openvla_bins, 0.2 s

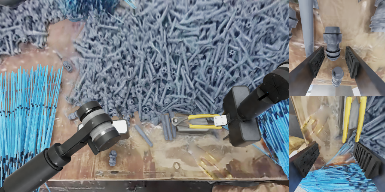R 252 98 637, 1 42 91, -1 -91 42, 60. L -118 153 730, 3 42 91, 99 -10 2, 39. Camera 746, -1 -42 -91

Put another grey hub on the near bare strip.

128 128 128 128 128 128 192 127 129 129 129 127 128 0
